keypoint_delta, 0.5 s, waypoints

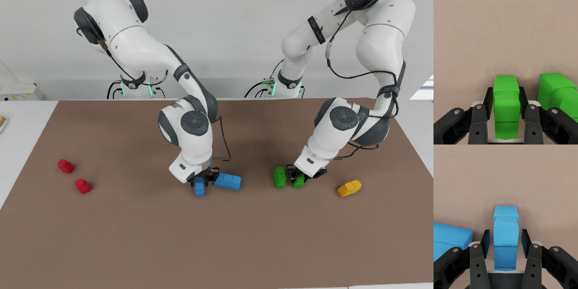R -46 764 379, 0 100 2, -100 0 -3, 50. L 319 763 397, -2 100 2, -100 -2 0, 38. Camera 791, 2 81 59, 100 -2 0

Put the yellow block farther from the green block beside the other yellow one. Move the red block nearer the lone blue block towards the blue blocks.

R485438503517500500486501492 L496468498494501496518498499
